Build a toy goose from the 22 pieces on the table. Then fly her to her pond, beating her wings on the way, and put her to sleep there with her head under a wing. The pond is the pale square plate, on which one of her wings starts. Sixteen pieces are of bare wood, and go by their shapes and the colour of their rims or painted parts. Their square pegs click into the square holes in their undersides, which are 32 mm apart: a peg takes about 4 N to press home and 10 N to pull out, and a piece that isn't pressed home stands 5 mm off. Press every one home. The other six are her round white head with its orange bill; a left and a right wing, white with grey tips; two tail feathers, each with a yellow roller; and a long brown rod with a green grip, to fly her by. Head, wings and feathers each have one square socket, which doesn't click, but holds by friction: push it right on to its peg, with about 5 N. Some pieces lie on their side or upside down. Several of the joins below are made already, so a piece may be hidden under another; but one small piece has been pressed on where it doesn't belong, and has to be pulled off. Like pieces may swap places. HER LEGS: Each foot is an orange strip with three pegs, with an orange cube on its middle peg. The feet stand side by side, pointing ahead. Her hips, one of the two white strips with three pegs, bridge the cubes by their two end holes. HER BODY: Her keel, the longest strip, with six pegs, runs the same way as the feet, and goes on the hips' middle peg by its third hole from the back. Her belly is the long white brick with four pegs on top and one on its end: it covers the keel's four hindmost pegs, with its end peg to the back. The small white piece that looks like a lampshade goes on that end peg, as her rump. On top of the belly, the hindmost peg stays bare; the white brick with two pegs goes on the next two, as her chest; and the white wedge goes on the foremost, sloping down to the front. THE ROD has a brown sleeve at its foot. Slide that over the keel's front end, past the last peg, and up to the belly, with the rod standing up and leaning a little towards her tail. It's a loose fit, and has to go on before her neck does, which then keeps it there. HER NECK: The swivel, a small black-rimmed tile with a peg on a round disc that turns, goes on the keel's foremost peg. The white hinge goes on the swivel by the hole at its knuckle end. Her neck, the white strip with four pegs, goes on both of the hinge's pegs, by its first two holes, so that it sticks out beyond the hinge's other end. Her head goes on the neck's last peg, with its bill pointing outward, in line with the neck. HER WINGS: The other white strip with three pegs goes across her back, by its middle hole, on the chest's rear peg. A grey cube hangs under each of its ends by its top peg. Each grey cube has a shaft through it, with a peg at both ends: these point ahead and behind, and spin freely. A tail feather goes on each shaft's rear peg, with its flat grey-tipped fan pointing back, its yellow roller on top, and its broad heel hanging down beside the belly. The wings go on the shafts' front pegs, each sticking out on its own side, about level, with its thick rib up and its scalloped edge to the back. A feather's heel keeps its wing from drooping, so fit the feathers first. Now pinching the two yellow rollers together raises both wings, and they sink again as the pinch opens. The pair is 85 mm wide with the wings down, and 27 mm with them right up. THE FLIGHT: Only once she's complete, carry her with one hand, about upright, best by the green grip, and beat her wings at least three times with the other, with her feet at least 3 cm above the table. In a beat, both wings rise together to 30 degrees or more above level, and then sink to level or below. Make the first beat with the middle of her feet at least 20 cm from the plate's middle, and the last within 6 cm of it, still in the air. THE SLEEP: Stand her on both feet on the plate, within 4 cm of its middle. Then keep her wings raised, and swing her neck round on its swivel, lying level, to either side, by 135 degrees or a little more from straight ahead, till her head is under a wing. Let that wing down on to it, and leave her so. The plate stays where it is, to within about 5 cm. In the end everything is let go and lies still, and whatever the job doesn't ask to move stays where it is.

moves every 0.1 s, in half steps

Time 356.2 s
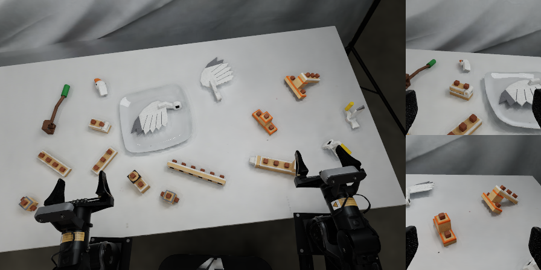C566 R562664306491525596600501509100 L414661290486517598599495515100

R503476508487504509460
R508450517474510515460
R509432531465514522469
R510430541463516524489
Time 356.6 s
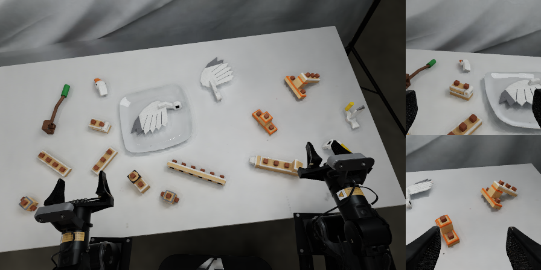C566 R563656309493537593599509504057 L414661290486517598599495515100

R510442553461520522500
R510450561459522522500
R510458572461526522500
R512464578464528518500
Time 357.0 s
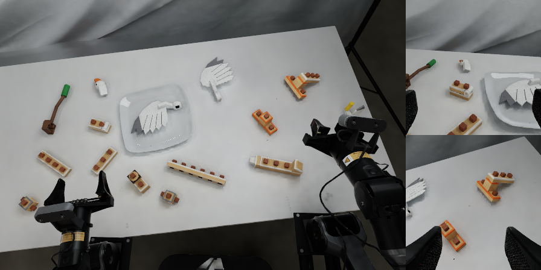C566 R564647320497556583597522488056 L414661290486517598599495515100

R510478557475520511500
R508486559477520508500
R509492569475522509500
R510494561479520508500
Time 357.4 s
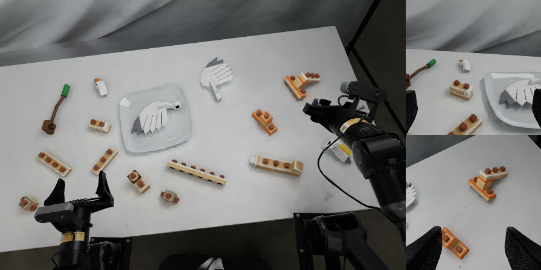C566 R565645331502568574593526473056 L414661290486517598599495515100

R511498568479520508500
R510506574477522506500
R511504568479522506500
R515514570479526504500
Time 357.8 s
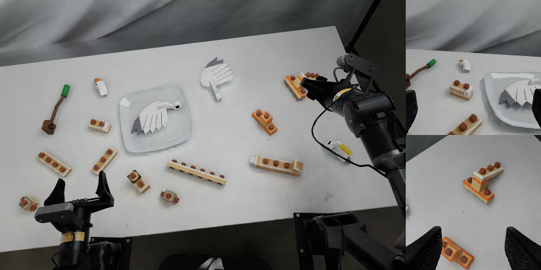C566 R566647343507577564588526460056 L414661290486517598599495515100

R514522574477526504500
R513520570481526504500
R513528570482526502500
R515536570482528502500
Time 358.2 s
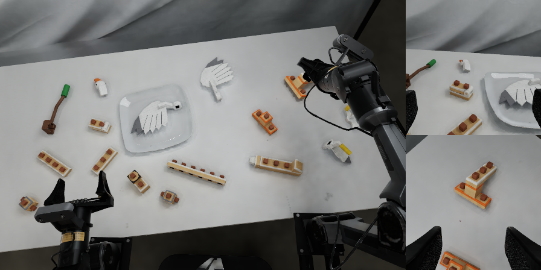C566 R568651355513584553580523445056 L414661290486517598599495515100

R515538570482528500500
R515544568482528500500
R515550566482528498500
R515552564482528498500
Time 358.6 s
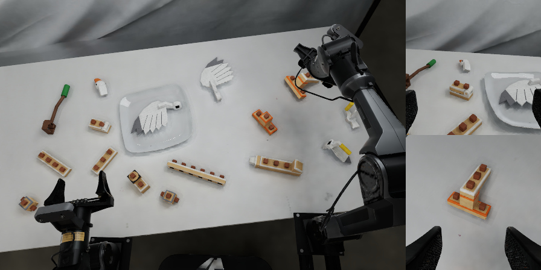C566 R570659367519589542571517431056 L414661290486517598599495515100

R516560558484528496500
R514562556484528496500
R516566554485530494500
R512546536488520495500
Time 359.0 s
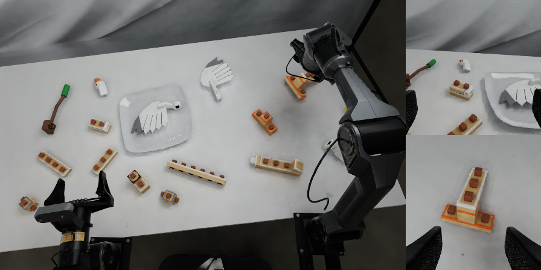C566 R572670376526592530559510420056 L414661290486517598599495515100

R511546529490520495500
R511546527490520495500
R511548529490520495500
R512546523490518495500
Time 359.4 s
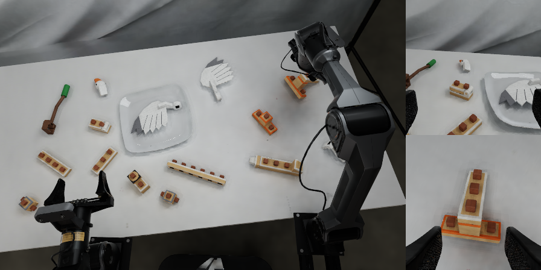C566 R573678382530593523551505414056 L414661290486517598599495515100

R510534515494514495500
R511526511495510493500
R511520509497508494500
R509518507496508496500
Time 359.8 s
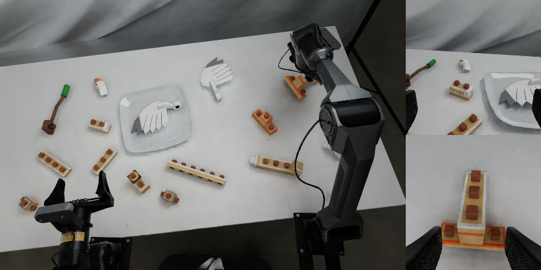C566 R574683384532593520546503411056 L414661290486517598599495515100

R507516507496508496500
R507516507496508496500
R510516505496506496500
R508516505496506496500
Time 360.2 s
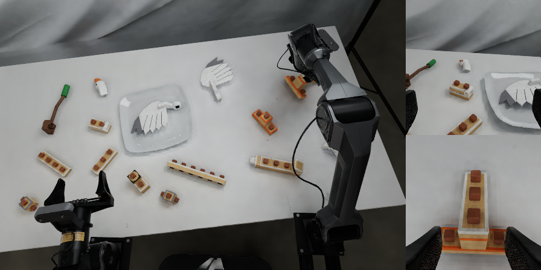C566 R575686385533593517543501410056 L414661290486517598599495515100

R508510503496504496500
R508504501498504496500
R506500501
R506500501
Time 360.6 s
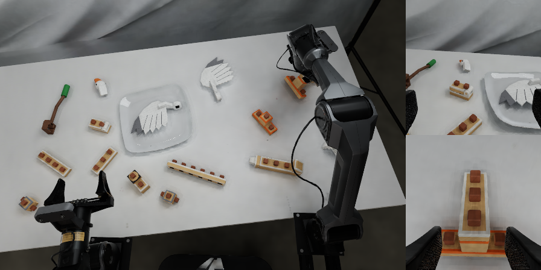C566 R575687385534593516542501409056 L414661290486517598599495515100

R506500501
R506500499
R504500498
hold
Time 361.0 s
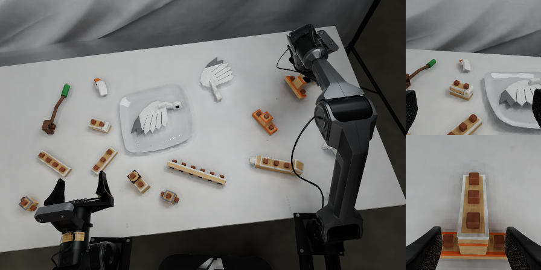C566 R576687385535592516542500409056 L414661290486517598599495515100

hold
hold
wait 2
R510514505
R519530512
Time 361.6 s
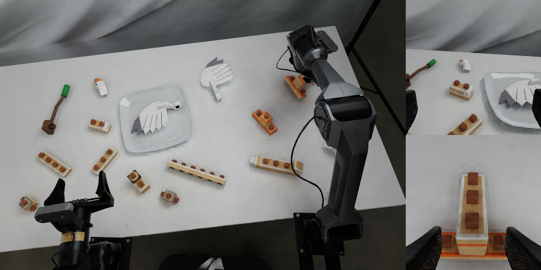C566 R576688385535592515541499409056 L414661290486517598599495515100

R519528512
R519530512500500500500
R519528512
R517528514
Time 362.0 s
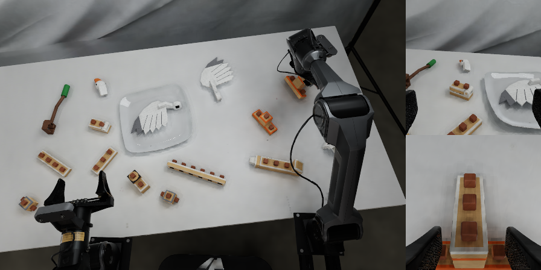C566 R578694386536592513541497409056 L414661290486517598599495515100

R515520512
R513518509
R513518507
R513522507
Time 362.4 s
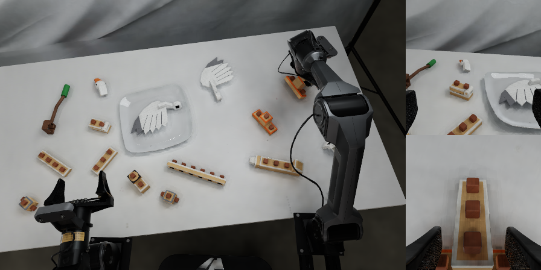C566 R579696387536592514541498409056 L414661290486517598599495515100

R513524505
R512524503
R512522503
R510516503
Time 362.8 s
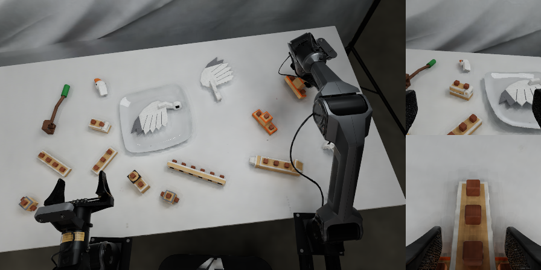C566 R580698387536592514541498409056 L414661290486517598599495515100

R508510501
R508506501
R506506501
R506506501500500500460
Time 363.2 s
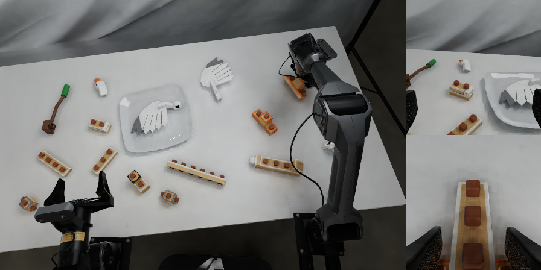C566 R580699387536592514541498409049 L414661290486517598599495515100

R506506501500500500460
R506504501500500500460
R504504500500500500469
R504504500500500500469
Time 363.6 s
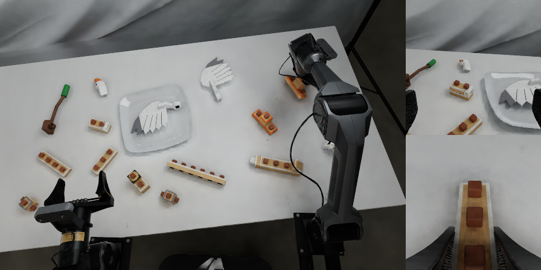C566 R580699388536592514541498409031 L414661290486517598599495515100

R504504500500500500469
R504504500
R504504500
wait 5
R498480500
R494458501500498500490
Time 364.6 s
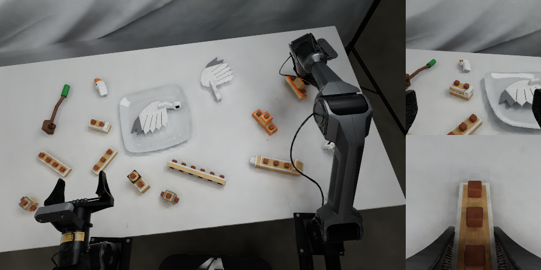C566 R581699388536592515542498409031 L414661290486517598599495515100

R517448508507486495490
R538440516515474488490
R546444519520464484490
R546450525526458483490
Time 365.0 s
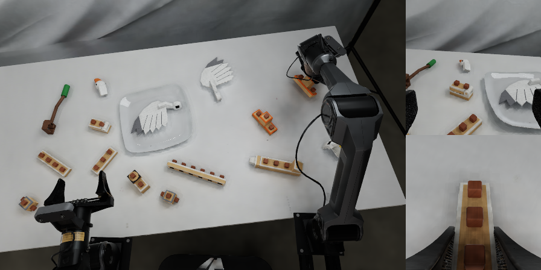C566 R588696388538589523552499415031 L414661290486517598599495515100

R536456524524456482490
R530460523524454482490
R522460520524452484490
R518458518524452484490
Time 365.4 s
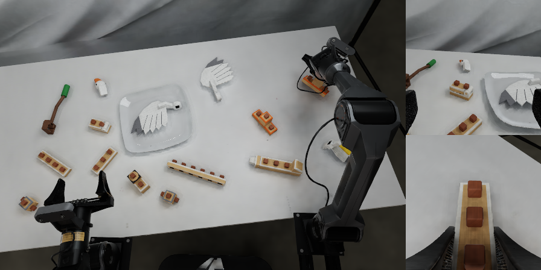C566 R594695389537584540571502430031 L414661290486517598599495515100

R511458513524450484490
R507458511522450484490
R499460506522450486490
R494460503520450486490
